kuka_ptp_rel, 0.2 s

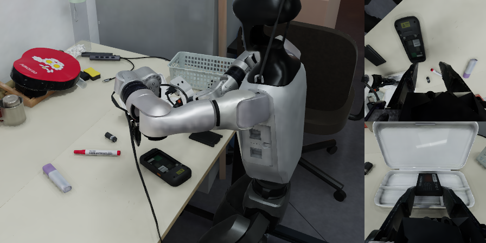R joints -49 -44 79 -19 84 -13 -79, 324 -107 33, 82 -15 -55, -18 -98 0, 50. L joints -88 63 -71 7 9 -80 -81, 256 144 118, 5 2 -100, 47 88 4, 44. Camera -245 934 828, 37 -73 -58, -89 -45 0

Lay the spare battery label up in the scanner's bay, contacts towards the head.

R: PTP_REL {A1 -1.77, A2 -3.00, A3 -1.13, A4 -6.31, A5 1.81, A6 1.66, A7 -3.47}
R: GRIP(38.7)
L: PTP_REL {A1 -2.68, A2 -1.13, A3 -0.43, A4 -10.59, A5 0.41, A6 10.71, A7 -3.58}
L: GRIP(61.8)
